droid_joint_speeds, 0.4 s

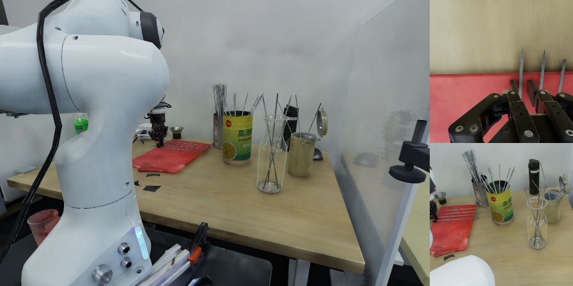R joints 38 58 -6 -71 5 129 115, 623 411 25, 0 0 -100, 100 8 0, 20. Camera -218 -335 386, 85 43 -31, 45 -89 0

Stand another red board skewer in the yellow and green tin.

[0.00, 0.01, 0.00, 0.01, 0.00, 0.00, -0.01, 1.00]
